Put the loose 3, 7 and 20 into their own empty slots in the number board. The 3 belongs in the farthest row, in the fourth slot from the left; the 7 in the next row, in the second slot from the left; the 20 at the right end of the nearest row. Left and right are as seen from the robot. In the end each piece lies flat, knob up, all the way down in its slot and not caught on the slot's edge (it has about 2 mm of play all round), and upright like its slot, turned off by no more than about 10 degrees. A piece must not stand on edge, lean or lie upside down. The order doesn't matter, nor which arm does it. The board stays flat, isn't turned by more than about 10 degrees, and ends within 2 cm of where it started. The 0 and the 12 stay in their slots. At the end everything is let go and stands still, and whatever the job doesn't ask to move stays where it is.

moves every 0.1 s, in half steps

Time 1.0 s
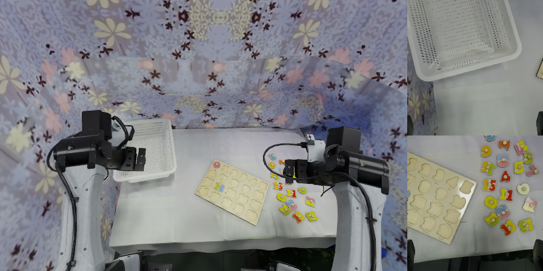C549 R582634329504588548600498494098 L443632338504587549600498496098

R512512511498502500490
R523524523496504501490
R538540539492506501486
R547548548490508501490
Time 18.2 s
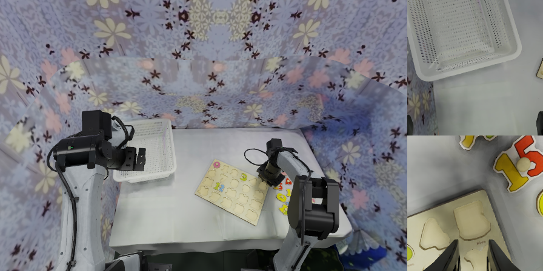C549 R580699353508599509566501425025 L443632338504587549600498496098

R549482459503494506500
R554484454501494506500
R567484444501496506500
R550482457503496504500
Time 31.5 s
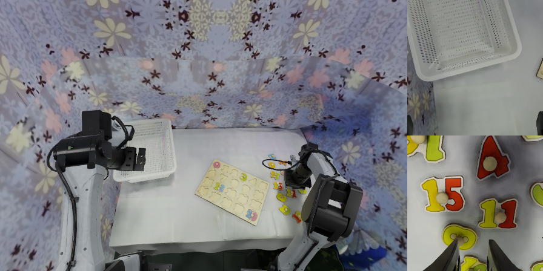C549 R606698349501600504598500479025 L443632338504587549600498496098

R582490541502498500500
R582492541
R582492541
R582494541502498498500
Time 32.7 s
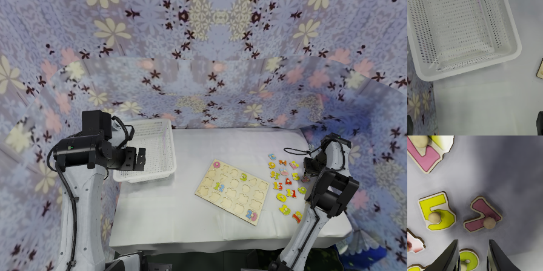C549 R633700365501600503598500479025 L443632338504587549600498496098

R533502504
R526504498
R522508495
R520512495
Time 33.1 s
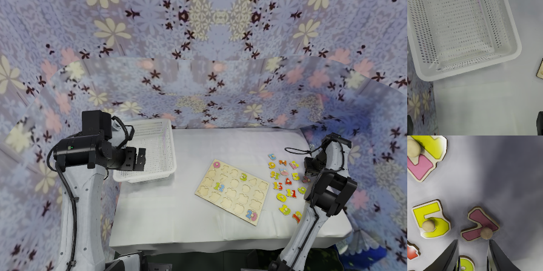C549 R634701366501600503598500479025 L443632338504587549600498496098

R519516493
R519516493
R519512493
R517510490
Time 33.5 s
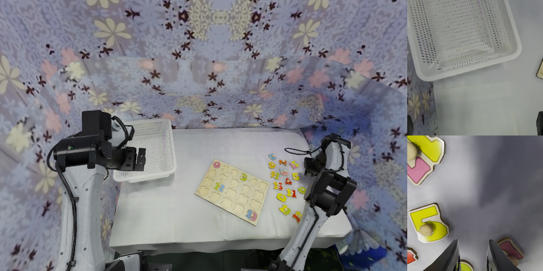C549 R635702366501600503598500479025 L443632338504587549600498496098

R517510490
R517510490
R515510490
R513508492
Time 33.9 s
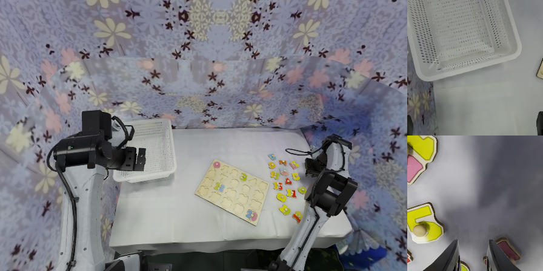C549 R636703365501600503598500479025 L443632338504587549600498496098

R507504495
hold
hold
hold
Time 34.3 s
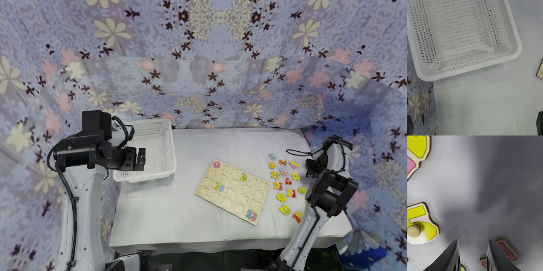C549 R637704365501600502598500479025 L443632338504587549600498496098

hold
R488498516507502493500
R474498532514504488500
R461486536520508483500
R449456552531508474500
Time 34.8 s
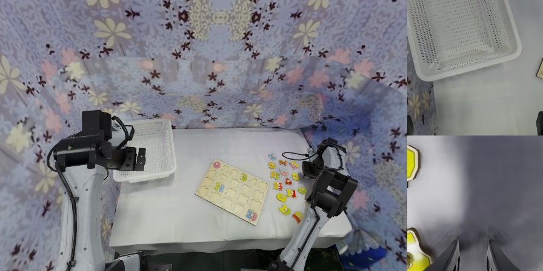C549 R636710369509599510597494477025 L443632338504587549600498496098

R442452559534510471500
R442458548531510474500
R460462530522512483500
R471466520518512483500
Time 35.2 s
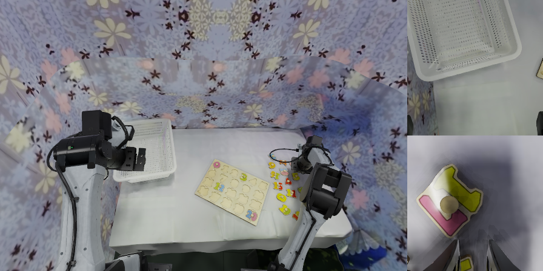C549 R629710377521595524595485474025 L443632338504587549600498496098

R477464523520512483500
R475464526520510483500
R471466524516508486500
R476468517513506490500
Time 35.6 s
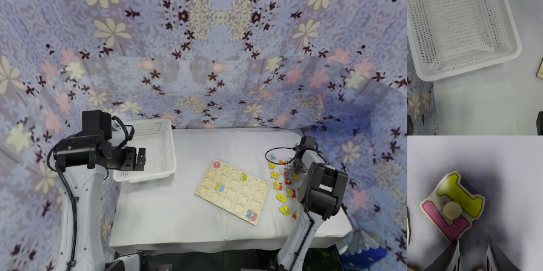C549 R627709380530591530593479469025 L443632338504587549600498496098

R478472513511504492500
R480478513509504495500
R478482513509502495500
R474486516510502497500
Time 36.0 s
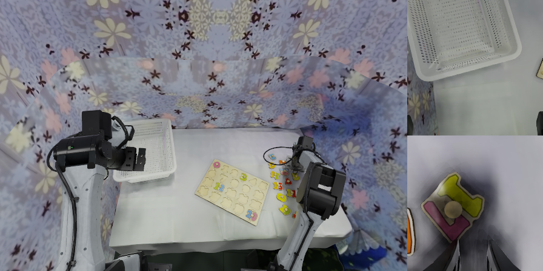C549 R627709381534588533591477467025 L443632338504587549600498496098

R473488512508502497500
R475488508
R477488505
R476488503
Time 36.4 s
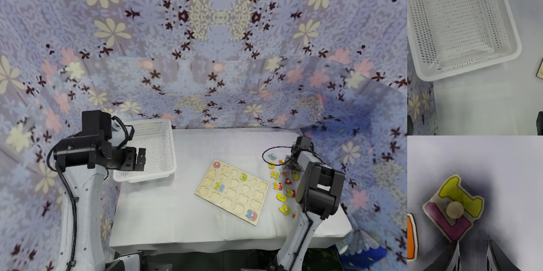C549 R626709382537587533591475466025 L443632338504587549600498496098

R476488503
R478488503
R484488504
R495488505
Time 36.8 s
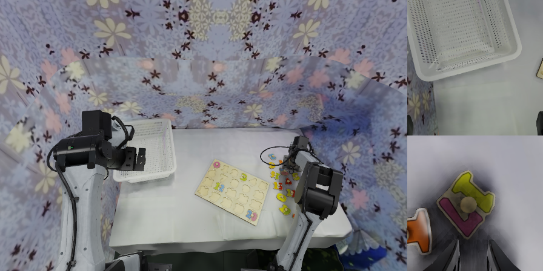C549 R624709382536587534591475466025 L443632338504587549600498496098

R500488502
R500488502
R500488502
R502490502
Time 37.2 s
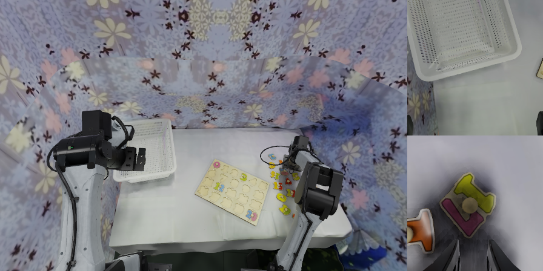C549 R623708383536587534591476465025 L443632338504587549600498496098

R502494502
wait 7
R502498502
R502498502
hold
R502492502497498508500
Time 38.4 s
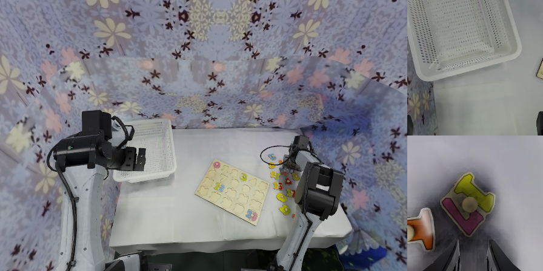C549 R623708382535587533591477466025 L443632338504587549600498496098

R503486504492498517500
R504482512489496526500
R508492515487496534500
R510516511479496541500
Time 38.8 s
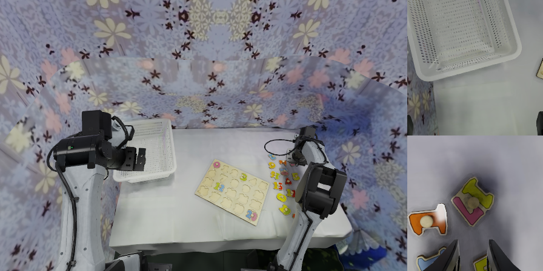C549 R622699383522594527594487469025 L443632338504587549600498496098

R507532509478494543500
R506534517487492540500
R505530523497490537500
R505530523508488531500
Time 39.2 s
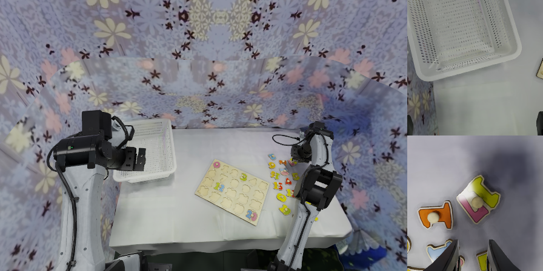C549 R623698385503598520596503471025 L443632338504587549600498496098

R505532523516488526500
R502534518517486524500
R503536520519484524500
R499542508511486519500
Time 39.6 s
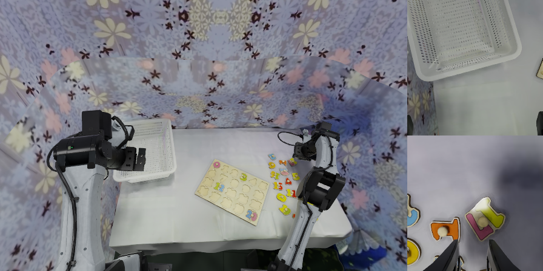C549 R624697389493594532596515477025 L443632338504587549600498496098

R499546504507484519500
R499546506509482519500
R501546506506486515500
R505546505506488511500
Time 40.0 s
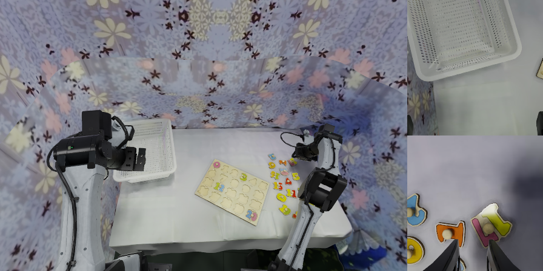C549 R624698390485592536596522484025 L443632338504587549600498496098

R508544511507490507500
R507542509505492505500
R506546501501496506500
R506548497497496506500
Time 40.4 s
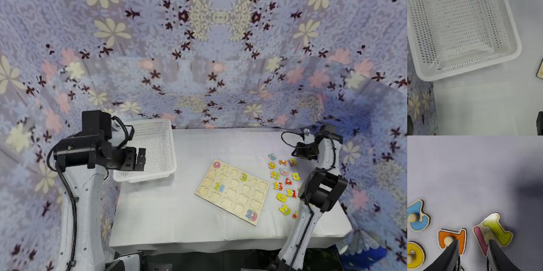C549 R624697393484590540597523488025 L443632338504587549600498496098

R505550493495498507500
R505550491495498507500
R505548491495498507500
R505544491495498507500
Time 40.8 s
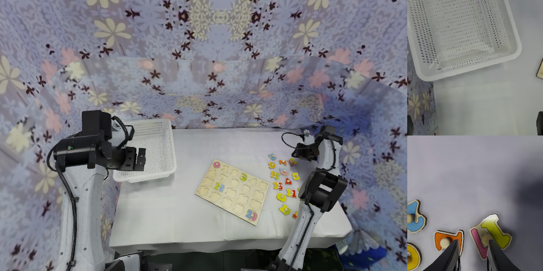C549 R625700392482590540596524488025 L443632338504587549600498496098

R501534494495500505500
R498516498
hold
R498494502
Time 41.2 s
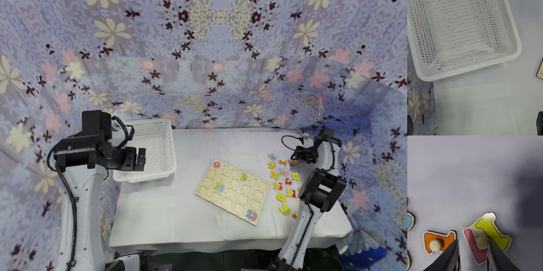C549 R625704392481591538596526488025 L443632338504587549600498496098

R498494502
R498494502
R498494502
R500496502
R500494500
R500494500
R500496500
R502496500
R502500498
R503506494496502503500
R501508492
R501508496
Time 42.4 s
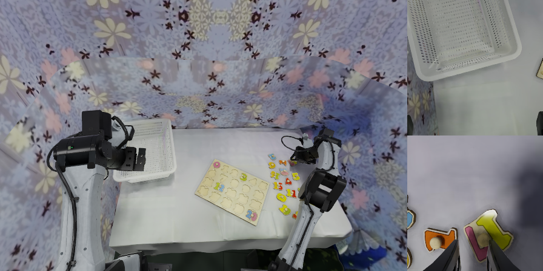C549 R624704391480591537596526488025 L443632338504587549600498496098

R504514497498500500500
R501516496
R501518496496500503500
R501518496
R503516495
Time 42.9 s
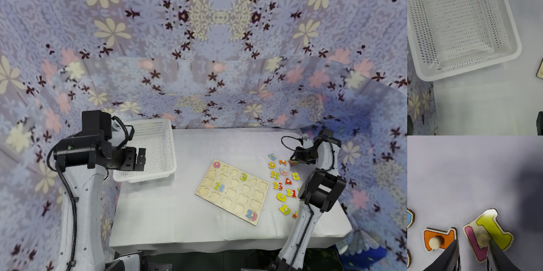C549 R624705391480591536596526487025 L443632338504587549600498496098

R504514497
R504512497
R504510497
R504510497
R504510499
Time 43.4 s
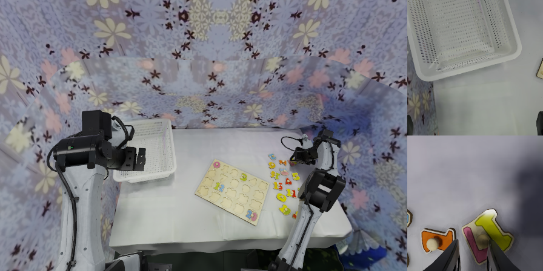C549 R624706391479591536595527487025 L443632338504587549600498496098

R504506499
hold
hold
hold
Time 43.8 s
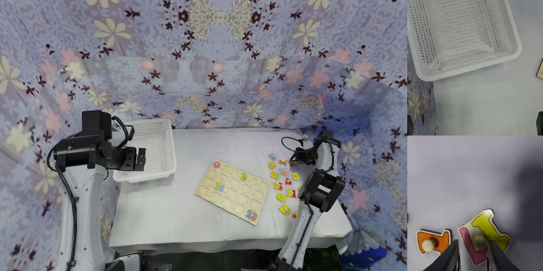C549 R625706390479591535595527487025 L443632338504587549600498496098

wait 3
R503460506507500495500
R505420509515500492500
R516430484506498487500
R528440456498496484500
R539454432491494481500
